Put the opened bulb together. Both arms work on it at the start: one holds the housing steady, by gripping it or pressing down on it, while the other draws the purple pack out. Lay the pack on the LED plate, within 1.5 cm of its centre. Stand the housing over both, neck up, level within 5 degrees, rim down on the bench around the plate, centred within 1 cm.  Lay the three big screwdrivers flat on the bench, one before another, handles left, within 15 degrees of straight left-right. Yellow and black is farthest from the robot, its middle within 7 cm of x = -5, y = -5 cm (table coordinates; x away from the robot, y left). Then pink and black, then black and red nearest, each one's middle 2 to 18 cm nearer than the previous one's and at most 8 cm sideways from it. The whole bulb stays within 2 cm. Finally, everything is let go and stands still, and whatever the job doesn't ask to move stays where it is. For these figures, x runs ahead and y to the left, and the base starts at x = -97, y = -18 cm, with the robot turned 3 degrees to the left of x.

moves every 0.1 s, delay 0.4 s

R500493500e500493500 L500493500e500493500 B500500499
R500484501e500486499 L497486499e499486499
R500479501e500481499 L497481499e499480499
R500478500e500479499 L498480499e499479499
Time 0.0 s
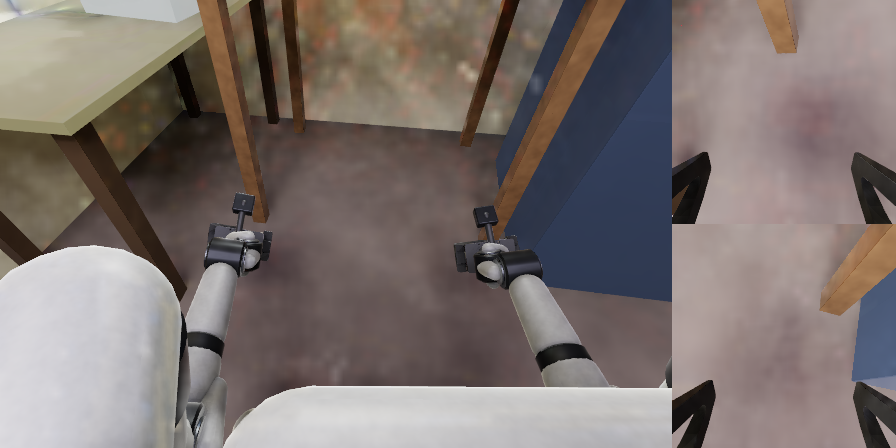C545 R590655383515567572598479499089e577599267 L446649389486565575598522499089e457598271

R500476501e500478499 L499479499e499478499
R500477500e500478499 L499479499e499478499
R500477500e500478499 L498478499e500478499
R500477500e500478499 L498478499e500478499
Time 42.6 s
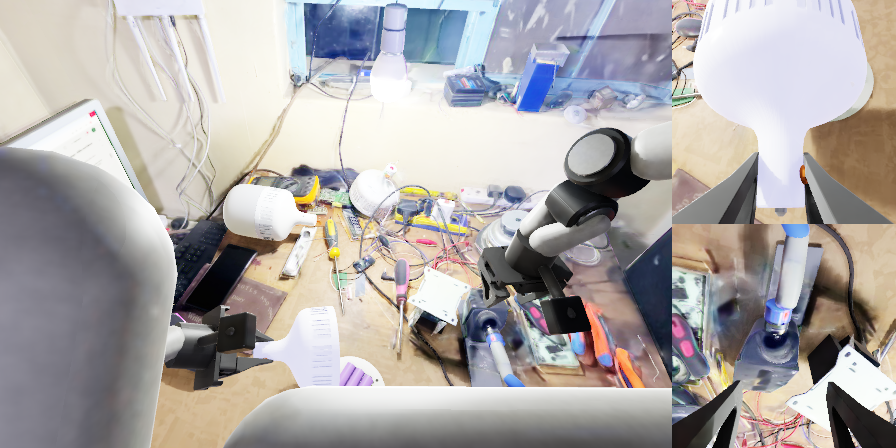C545 R572615323501600497401500484053e598502279 L477623306575564518502525403027e413522257

R530503507506492499500 L515487500505514503490
R531504507506491499500 L515487501505514503490
R535505508506490499500 L515487500506515504490
R533504507506492498500 L515487500506514503490
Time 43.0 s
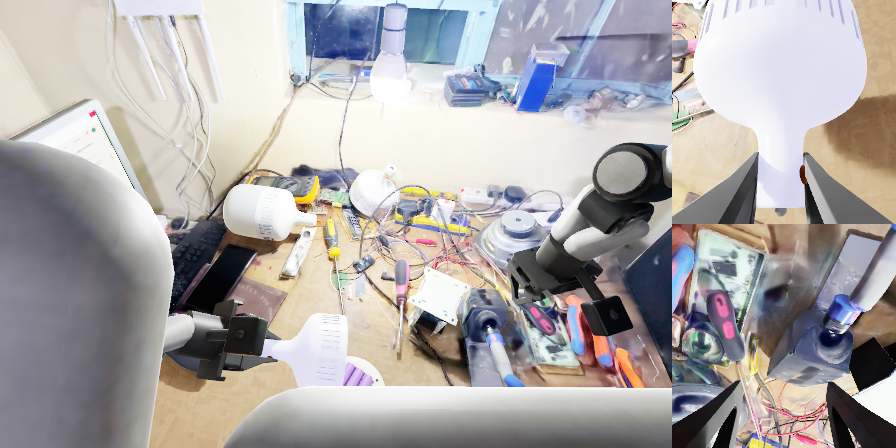C545 R585617327504600505405505470053e602503276 L480621306573568510484531406027e413522257

R518502502503496499500e509505492 L515487500506516503490
R505500500e508505494 L515487499507518505490
L518486498508520506490
R499500497 L518486498508520506490
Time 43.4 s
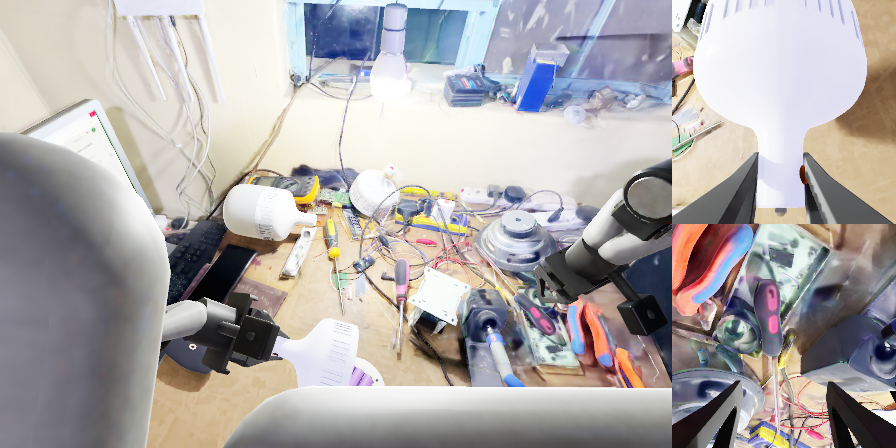C545 R599619330505599516410512458053e605505273 L483619307568573502465536413027e413521258

L516487499508520506490
L516487499509520506490
L517487498509520506490
L517487497509520506490
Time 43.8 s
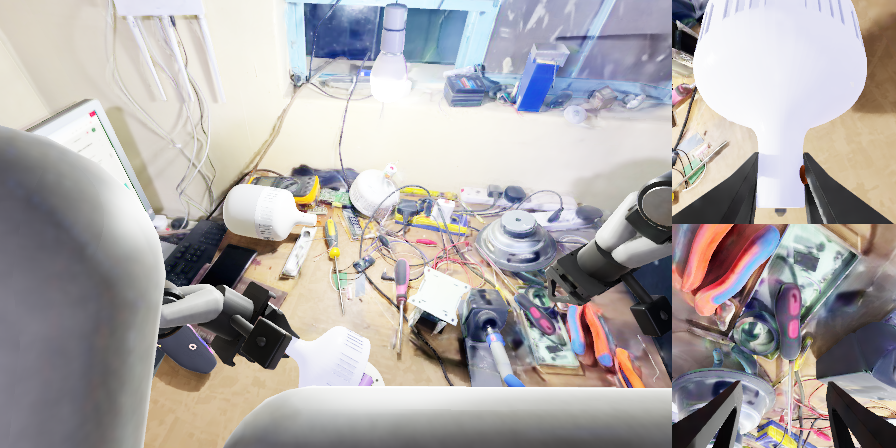C545 R600620330505599516410511457053e606506272 L486617306561579495445539426027e414521260

L516488497509520506490
L515488496509519507490
L514489496510519507490
L514490496510519506490
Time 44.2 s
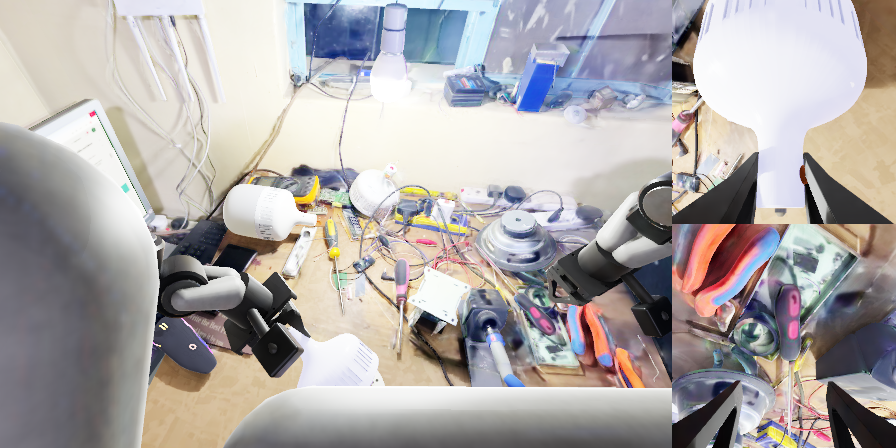C545 R600619330505599516410511457053e606506272 L490615307551586492426540446027e414521262

L514491495510519506490
L514491494510519507490e506493510
L514491494511519507490e507491510
L512491497512519507490
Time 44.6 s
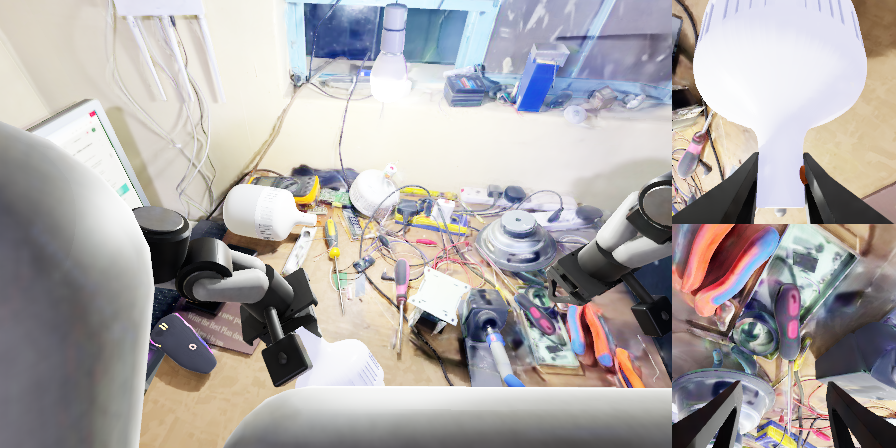C545 R600619330505599516410511457053e606506272 L494613307539592495411537473027e416521265

L510492499513517506490
L513493493512517505490
Re504503498 L512496490513517505490
Re504503498 L511496493514516505490e506491503
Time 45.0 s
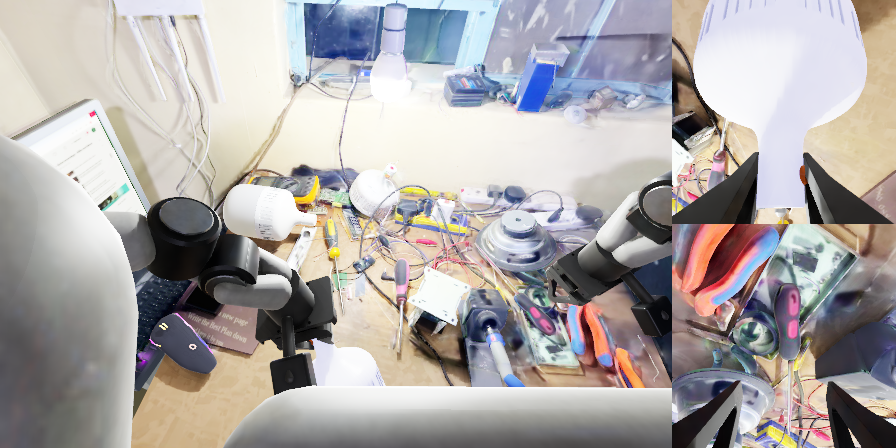C545 R600619330505599516410511457053e607506272 L497612307531595501405531496027e417520268

L511497493515515503490e506489502
R502501498 L512496496517515502490
L512496496517514501490
L512497491515513501490
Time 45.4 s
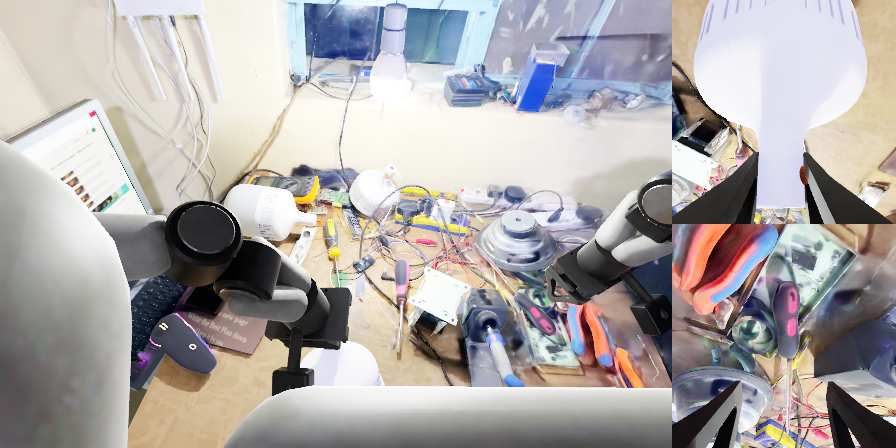C545 R599619330504599516410511457053e607506271 L501613304525596514405522524027e418520269

L511498492515513501490e505494501
L511498493516513501490e506492504
R499498502 L509499497513511501490
R499498502 L505502501508506501490
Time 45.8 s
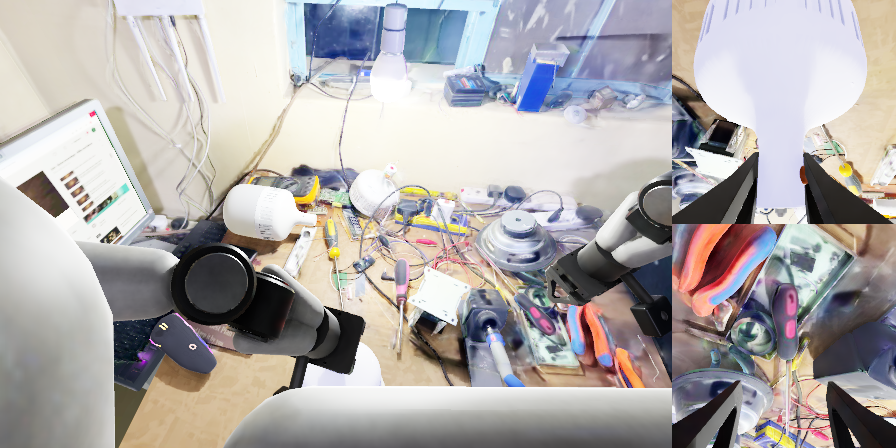C545 R600620330504599516410511457053e607506271 L504614303528591531411512544027e419518269

L504503499505505501490
L504505496504504502490
L503505497505504502490
L503504497505504501490
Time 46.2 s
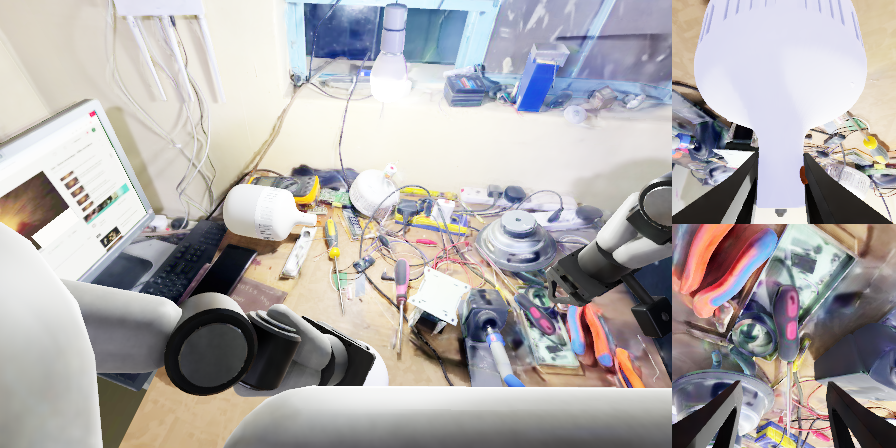C545 R600619330504599516410511457053e607506271 L507615302532585541417505555027e421519270

L501501498503502501490
L501498499
L501497500
L501497500
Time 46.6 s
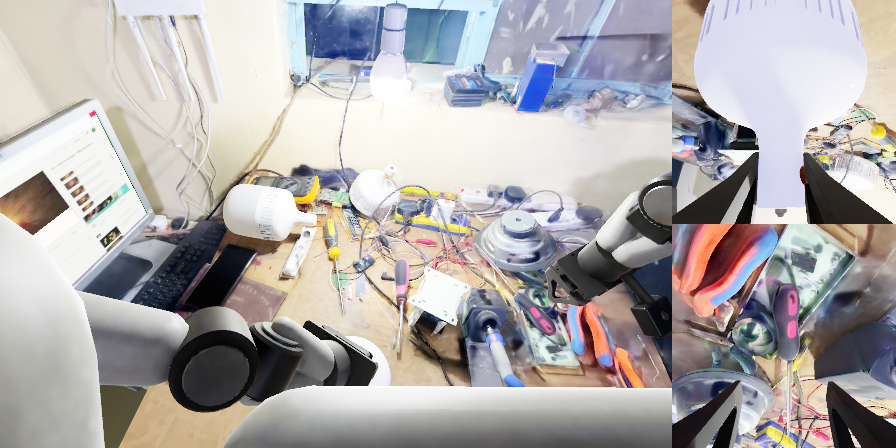C545 R600619330504599516410511457053e607506271 L508618301534583544419502559027e421520272

L501497499
L501497499
L501498499
hold
L501498499
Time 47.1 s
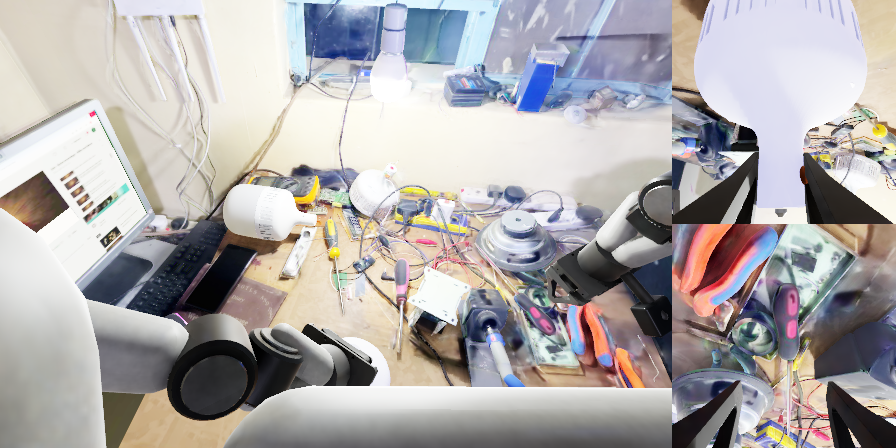C545 R600619330504599516410511457053e607506271 L507618301533583545419501559027e421521272

hold
hold
hold
hold
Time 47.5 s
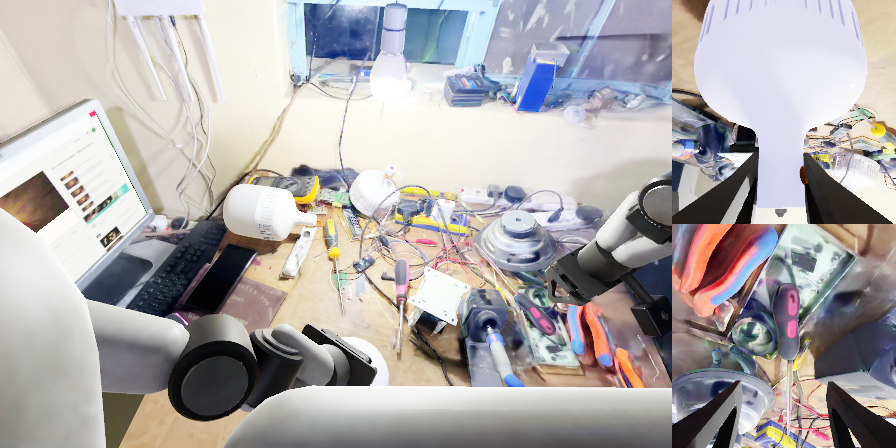C545 R600619330504599516410511457053e607506271 L507618301533583545419500559027e421521272

L500507501
L501513501
L501516500
L500513500
L500509501
L500508502
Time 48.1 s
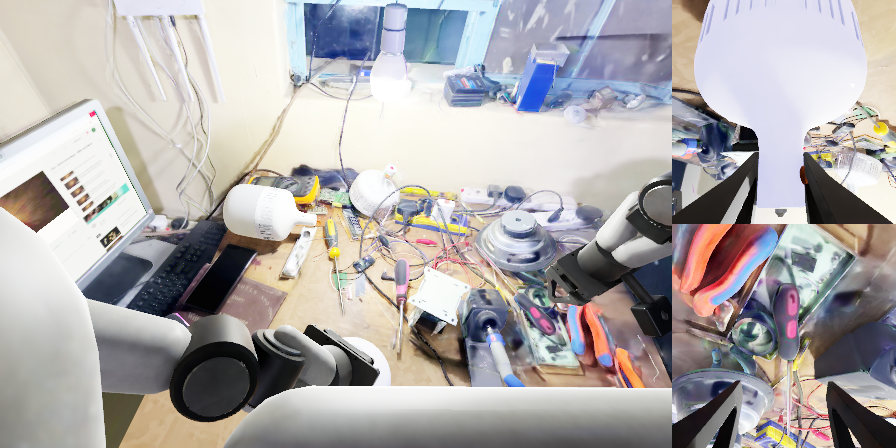C545 R600619330504599516410511457053e607506271 L508620301533583545420500559027e421523274

L500508501
L500509501
L499509502
L499506502
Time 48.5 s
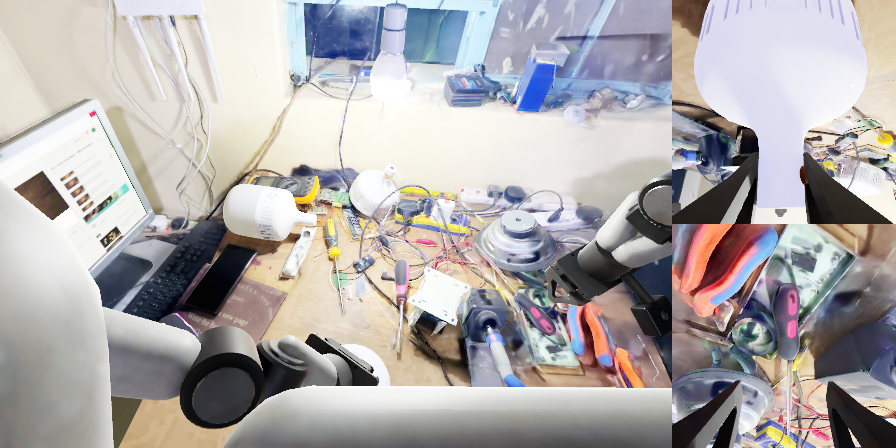C545 R600619330504599516410511457053e607506271 L508624300533583544420500560027e422526276

L498505501
L497504501
L497504501
L497504501
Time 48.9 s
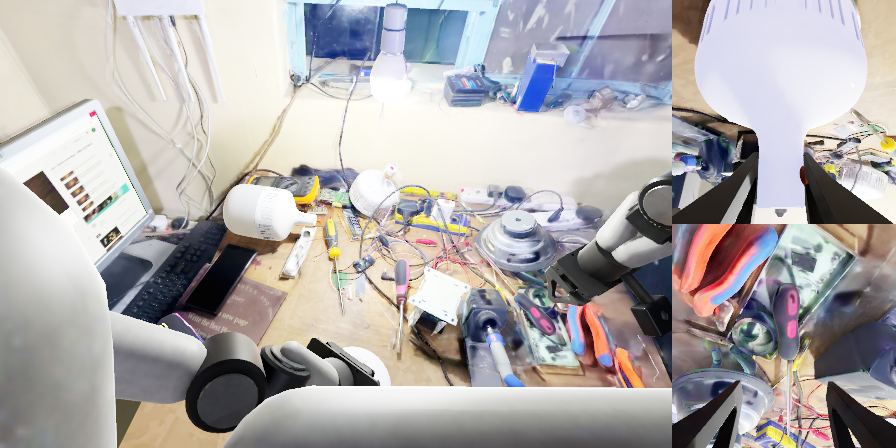C545 R600619330504599516410511457053e607506271 L509626300534583545420500560027e423528277

L497504501
L497504501
L497504501
L497504501
L497502501
L497500501
L495498502
L495497502
L496499501
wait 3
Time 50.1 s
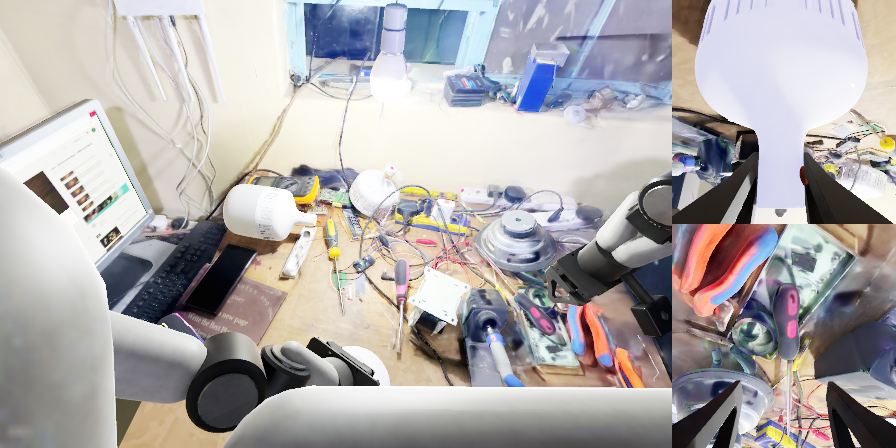C545 R600619330505599516410511457053e607506271 L508625301533583545419499559027e422527277

L502499498
L503500498
L503501498
L501502499
L501503500
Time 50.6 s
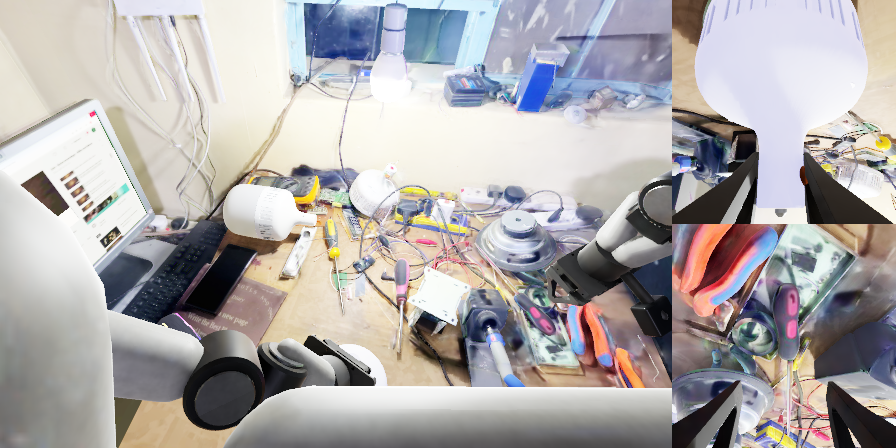C545 R600619330505599516410511457053e607506271 L508625301533583545419500559027e422527277

L500504500
L500504500
L499505500
L498505500
L497504500
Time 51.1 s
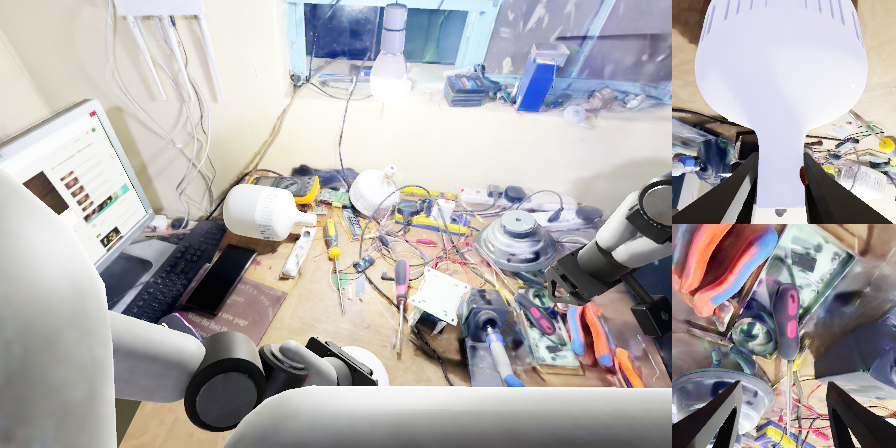C545 R600619330505599516410511457053e607506271 L509626300533583545420500560027e422527277

L497504500
L497504501
L497504501
L497504500
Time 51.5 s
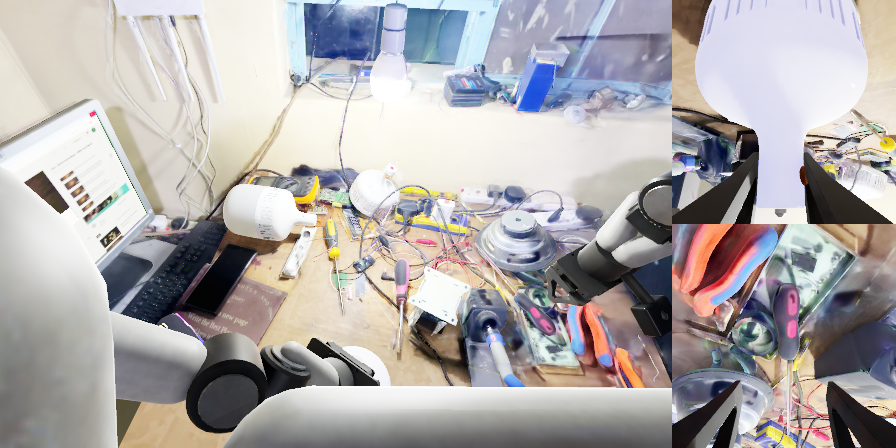C545 R600619330505599516410511457053e607506271 L509626300534583545420500560027e423528278

L497504500
L497504501
L498504500500500502490
L499504499501500503490
L500504499501500504490
L499503500501500504490
L496503500
L494504500
L493504502
L493503502
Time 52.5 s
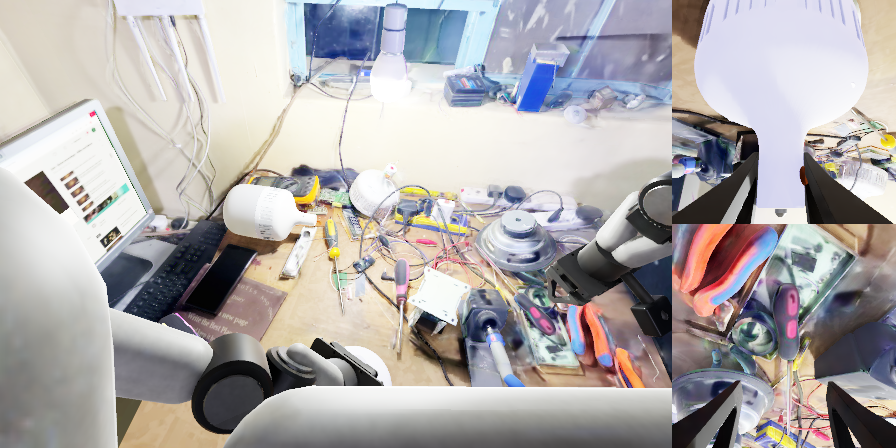C545 R600619330505599516410511457053e607506271 L510626300532583546420497560027e423529278

L492504502499500501490
L492504502499500500490
L492504502498499499490
L492504503498499498490
L493504502
L494504502
